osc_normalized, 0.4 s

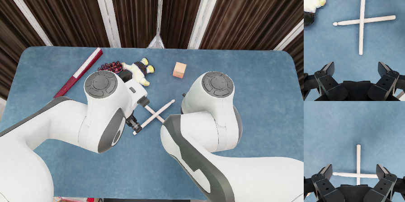R 452 -119 172, 5 5 -100, -77 63 -1, 85. L 440 88 180, 8 -7 -99, -70 -71 0, 85. Camera 233 1 880, 37 1 -93, 6 -100 2

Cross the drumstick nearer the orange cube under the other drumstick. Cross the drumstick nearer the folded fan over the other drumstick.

[0.001, -0.002, 0.002, 0.000, 0.000, 0.000, -1.00, -0.003, 0.010, 0.003, 0.000, 0.000, 0.000, -0.99]
